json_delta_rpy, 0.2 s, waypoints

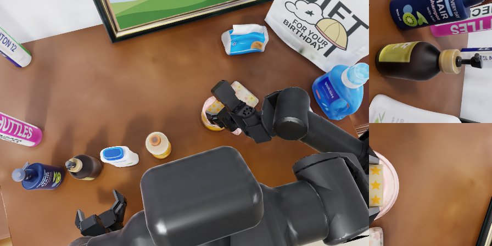R 298 -148 96, 50 28 -82, 49 -87 1, 55. L 130 269 100, 84 22 -50, 25 -97 0, 107. Camera 85 14 1060, 20 -5 -98, -26 -97 0

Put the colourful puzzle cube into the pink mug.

{"right": {"position": {"x": -1.8, "y": 0.1, "z": -6.0}, "rotation": {"roll": 0.1, "pitch": 0.6, "yaw": 0.0}, "grip": 0.65}}
